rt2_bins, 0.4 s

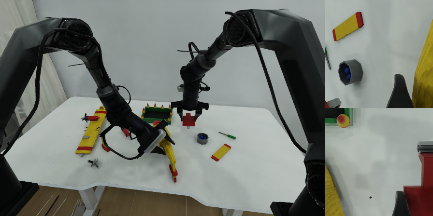R 420 -104 101, 22 -2 -98, -1 -100 2, 49. L 274 -27 67, 8 -72 -69, -39 61 -69, 46. Camera -175 -57 511, 85 9 -52, 11 -99 0

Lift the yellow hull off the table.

0 128 128 128 128 128 128 242 129 128 128 128 126 129 255
